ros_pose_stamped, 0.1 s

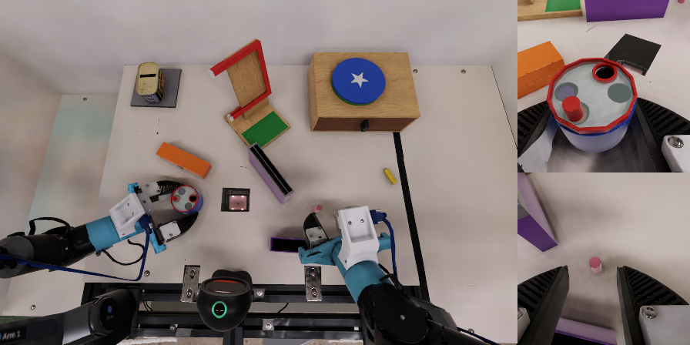R 189 -167 74, 64 13 -76, 17 -98 -2, 43. L 230 155 19, 44 -75 -50, -86 -51 0, 64. Camera 142 -26 585, 28 1 -96, 0 -100 -1
right_pose: {position: {x: 0.1889, y: -0.1668, z: 0.0736}, orientation: {x: -0.935, y: -0.079, z: -0.343, w: 0.040}}
right_gripper: {position: 0.0426}
left_pose: {position: {x: 0.2304, y: 0.1546, z: 0.0192}, orientation: {x: 0.751, y: -0.429, z: 0.435, w: 0.251}}
left_gripper: {position: 0.0637}

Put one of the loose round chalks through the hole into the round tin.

right_pose: {position: {x: 0.1892, y: -0.1666, z: 0.0721}, orientation: {x: -0.935, y: -0.083, z: -0.344, w: 0.038}}
right_gripper: {position: 0.0435}
left_pose: {position: {x: 0.2275, y: 0.1565, z: 0.0129}, orientation: {x: 0.757, y: -0.431, z: 0.424, w: 0.247}}
left_gripper: {position: 0.0520}
